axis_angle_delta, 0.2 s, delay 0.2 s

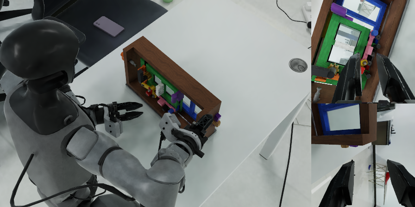R 280 -224 196, 90 16 -40, 41 -5 91, 46. L 245 -12 75, 84 -55 -6, -26 -30 -92, 22. Camera -168 -475 1054, 40 38 -84, 69 -72 0

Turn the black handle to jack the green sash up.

right position: 3.9 -2.3 -1.5; rotation: -0.02 0.54 -0.84 9.0; gripper: 4.7
left position: -0.4 -0.5 -0.7; rotation: -0.78 0.56 0.28 9.4; gripper: 2.1
